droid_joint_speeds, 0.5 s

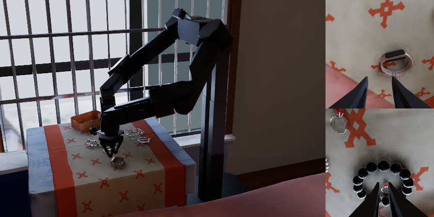R joints -50 15 77 -58 -43 40 70, 558 -76 22, -4 -3 -100, 100 -8 -4, 13. L joints 50 -32 -61 55 53 -26 -74, 623 277 69, -1 0 -100, -71 -70 0, 37. Torso joints 40. Base. Camera 913 1697 795, -32 -88 -34, -94 34 0

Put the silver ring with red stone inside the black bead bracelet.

[0.05, -0.03, -0.10, -0.35, -0.18, -0.75, 0.35, 0.78, 0.00, 0.00, 0.00, 0.00, 0.00, 0.00, 0.00, 0.62, 0.000, 0.000, 0.000, 0.000]
